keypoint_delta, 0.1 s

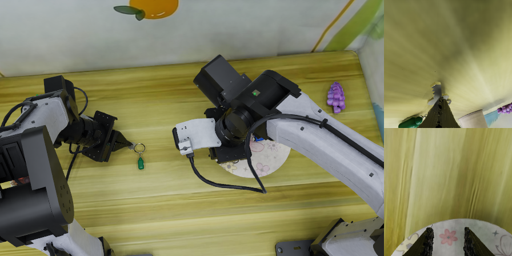R 43 704 234, -26 96 0, -23 -6 97, 28. L -152 817 282, 59 80 8, 32 -33 89, 0. Camera 834, 0 93 36, 100 0 0

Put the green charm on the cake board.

R478509495474496535502492528 L499505497495506494494505494
